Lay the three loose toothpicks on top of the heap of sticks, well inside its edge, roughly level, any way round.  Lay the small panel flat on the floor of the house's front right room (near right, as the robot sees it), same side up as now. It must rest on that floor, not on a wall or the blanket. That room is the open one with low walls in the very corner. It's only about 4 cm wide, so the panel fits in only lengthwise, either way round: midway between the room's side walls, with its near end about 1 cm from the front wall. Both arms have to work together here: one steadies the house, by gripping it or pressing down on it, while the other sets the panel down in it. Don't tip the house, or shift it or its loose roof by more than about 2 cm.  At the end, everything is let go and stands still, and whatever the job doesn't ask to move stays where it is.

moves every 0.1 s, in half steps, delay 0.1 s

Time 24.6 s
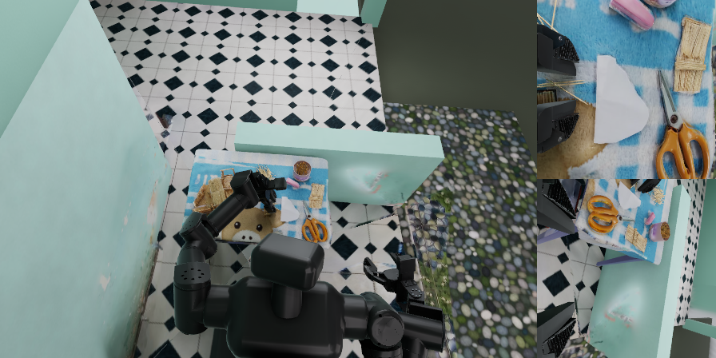C560 R603784338488559580599497517082e582742210 L512835408540591498496500400031e446754337

L499500504500500500484
L500500503500500500488
L500500503500500500487
L500502503500500500491
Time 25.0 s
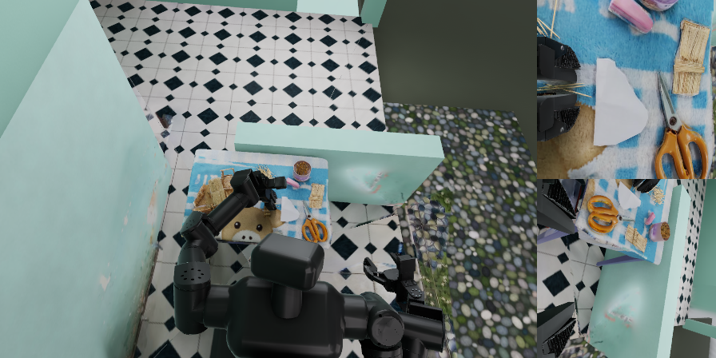C560 R603784338488559580599497517082e582742210 L512835409541591498496500400015e447754338

L499502502500500500487
L499502502500500500491e494490508
Le494492508
L493502502
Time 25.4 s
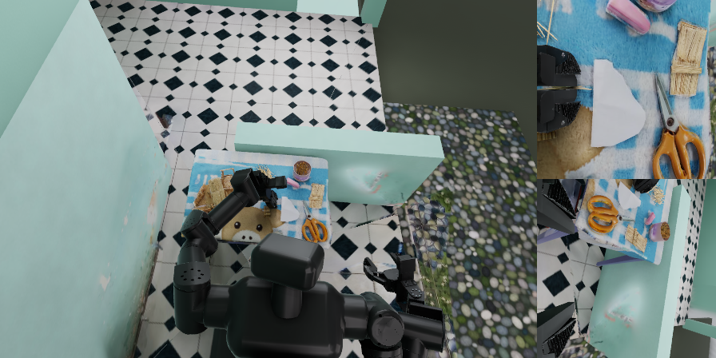C560 R603784338488559580599497517082e582742210 L513835409541591498496500400004e447753339

L489490504
L485478508
L471452523
L459432534
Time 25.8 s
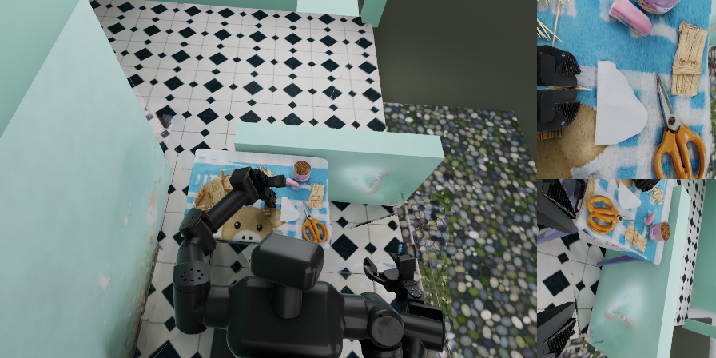C560 R603784338488559580599497517082e582742210 L511832410540591497495499400004e445751340

L470450530
L490480515
hold
hold
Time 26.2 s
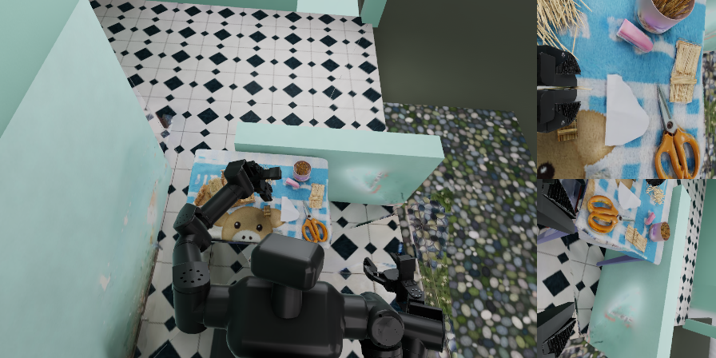C560 R603784338488559580599497517082e582742210 L506824414541591498496500400004e442749341

hold
L497498516501484496496
L496494533501470493496
L496492539501464490497
L499492538501464490497
L498496537501464493497
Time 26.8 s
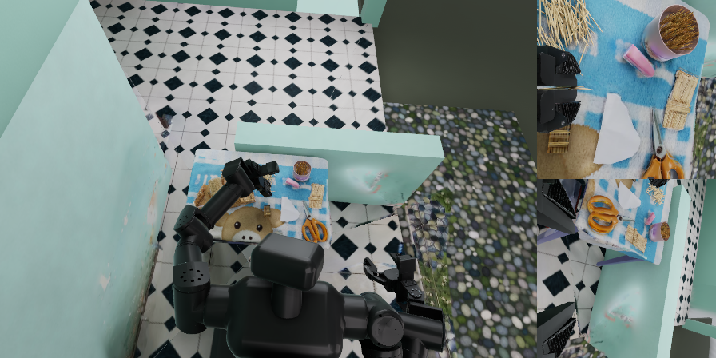C560 R603784338488559580599497517082e582742210 L505823421544589508516501401004e443749341

L499494538501466493497
L498496540502466491497
L495498543502464491497
L497502541501462493497
